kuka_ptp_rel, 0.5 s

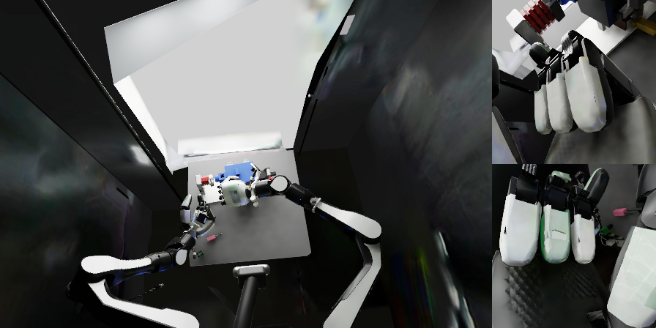R joints -7 -78 76 -111 40 -4, 456 62 139, -9 8 -99, 14 -99 -10, 32, tips 47 98 70, 52 43 77, 23 78 2, 36 76 -13, 48 75 -28. L joints 54 -48 37 140 32 65, 435 211 149, 92 39 -2, 26 -65 -71, 32, tips 30 -105 65, 35 -51 71, 9 -85 -1, 27 -83 -16, 40 -82 -29. Camera 74 8 1189, 43 0 -90, -4 -100 -2

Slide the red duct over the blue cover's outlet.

R: PTP_REL {A1 -4.17, A2 7.90, A3 -13.91, A4 29.10, A5 -20.68, A6 -29.04}
R: GRIP(38.0)
L: PTP_REL {A1 -11.61, A2 6.20, A3 3.91, A4 3.72, A5 -29.57, A6 4.27}
L: GRIP(53.2)
L: SET_thumb({thumb_x -0.2, thumb_y -6.1, thumb_z 1.0})
L: SET_index({index_x 0.1, index_y 5.9, index_z 1.6})
